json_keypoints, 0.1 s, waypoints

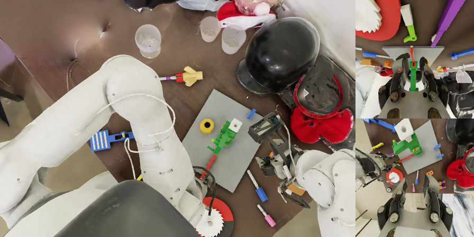R 417 -94 235, -6 43 -90, 97 -20 -16, 42. L 276 -13 66, 36 5 -93, -20 98 -2, 24. Camera 203 -3 1264, 13 12 -98, 69 -72 0
{"right": {"points": [423.8, -146.0, 343.3, 387.3, -87.9, 240.2, 446.9, -100.3, 230.5]}, "left": {"points": [231.9, -19.2, 177.6, 271.2, 8.7, 65.5, 279.9, -34.6, 66.5]}}

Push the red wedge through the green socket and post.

{"right": {"points": [423.6, -146.1, 343.4, 387.2, -88.0, 240.2, 446.8, -100.5, 230.6]}, "left": {"points": [234.6, -32.3, 171.1, 274.0, -2.3, 59.7, 282.8, -44.8, 59.8]}}
